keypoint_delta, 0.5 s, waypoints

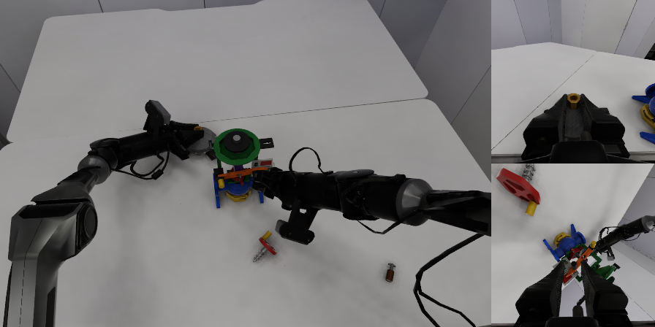R 37 563 369, -57 66 49, -77 -63 -6, 26. L -123 635 581, 78 28 56, 59 -6 -80, 20. Camera 688, 0 80 60, 100 0 0

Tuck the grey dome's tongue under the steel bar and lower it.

R506530479454502434476482482 L567373485465397556483396520
